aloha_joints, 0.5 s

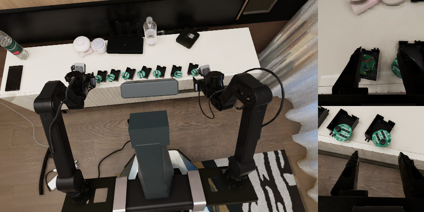R joints 12 101 -30 -59 -6 -3, 422 -254 246, 79 15 -59, 18 -98 0, 54. L joints -1 114 -50 -62 4 9, 517 328 218, 85 5 -52, -4 -99 -16, 54. Camera 33 -22 1073, 30 -1 -95, -9 -100 -1
[-0.025, 1.997, -0.877, -1.074, 0.076, 0.158, 0.56, 0.215, 1.761, -0.528, -1.031, -0.100, -0.053, 0.55]

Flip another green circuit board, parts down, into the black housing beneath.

[-0.257, 1.960, -0.858, -1.005, 0.492, 0.188, 0.56, 0.215, 1.761, -0.528, -1.031, -0.100, -0.053, 0.56]
